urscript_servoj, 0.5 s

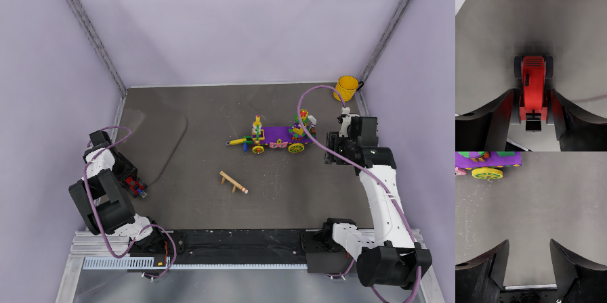R joints -4 58 56 -50 -1 -1, 248 -321 179, 60 -2 -80, -5 -100 0, 53. L joints 29 85 51 -42 -5 -19, 230 440 47, 17 20 -97, 75 -66 0, 47. Camera -162 12 954, 49 4 -87, 0 -100 -4
servoj([-0.0725, 1.0125, 0.9843, -0.8811, -0.0228, -0.0128]) # right
rq_move(102) # right
servoj([0.5094, 1.4828, 0.8978, -0.7283, -0.0797, -0.3301]) # left
rq_move(119) # left

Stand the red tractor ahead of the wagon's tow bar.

rq_move(101) # right
servoj([0.5094, 1.4839, 0.8949, -0.7171, -0.0797, -0.3301]) # left
rq_move(131) # left
